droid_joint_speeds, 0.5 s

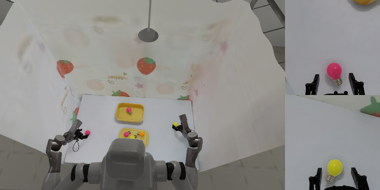R joints -25 25 30 -121 0 52 45, 377 -376 72, 67 17 -72, 26 -97 1, 66. L joints 40 43 -36 -120 -9 41 -59, 320 372 72, 48 -36 -80, -60 -80 -1, 66. Camera -87 -48 1322, 51 -3 -86, -2 -100 2

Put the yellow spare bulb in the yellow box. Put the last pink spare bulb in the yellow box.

[0.11, -0.07, -0.17, 0.28, -0.05, -0.22, -0.10, 0.26, -0.17, -0.03, 0.33, 0.19, 0.06, -0.11, 0.17, 0.26]
